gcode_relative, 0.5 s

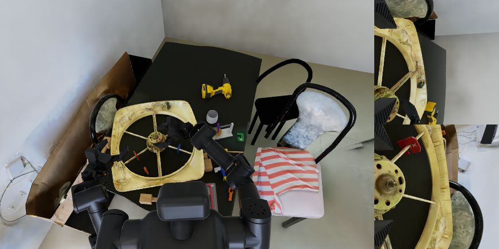R 562 166 101, 10 86 -49, 99 -14 -3, 108. L 481 329 220, 92 -28 -27, -29 -96 2, 108. Camera -105 -22 1185, 57 -1 -82, -4 -100 -2

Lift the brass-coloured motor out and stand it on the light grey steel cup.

T1 G91 G1 X-0.1 Y-0.4 Z0.2 A0.0 B-0.3 C0.0 S49.5
